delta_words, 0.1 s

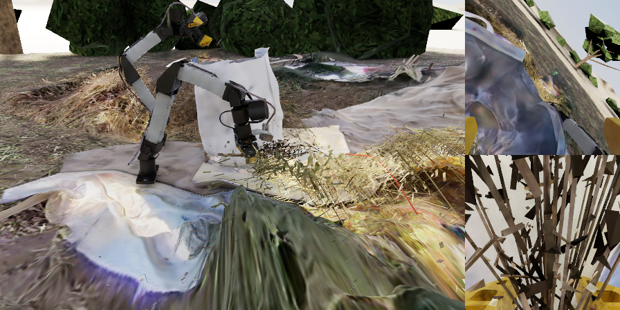R 65 509 1620, 22 97 6, 27 0 -96, 40. L -124 85 2167, 80 -1 -59, -40 -74 -53, 93. Camera 628, 0 29 96, 100 -1 0

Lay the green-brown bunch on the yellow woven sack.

R down 9 near 2 tipaway 1 cw 1 close 4 L right 5 down 5 away 3 tipnear 2 tipleft 2 open 1
